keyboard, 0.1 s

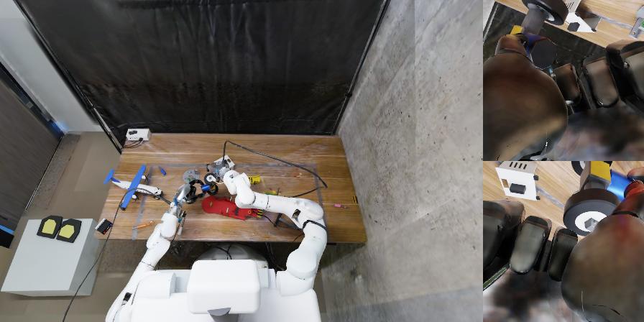R -132 1130 635, -23 97 0, 15 4 -99, 86, tips -39 -114 240, -37 -216 241, -7 -144 142, 13 -146 138, 32 -150 128. L -173 1190 612, 81 46 36, -40 -1 92, 29, tips -33 150 232, -35 190 233, -12 152 144, 5 158 133, 24 162 123. Camera 1373, 2 83 55, 100 -2 0

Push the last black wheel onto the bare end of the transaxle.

R> d1 r3 z2 L> x29
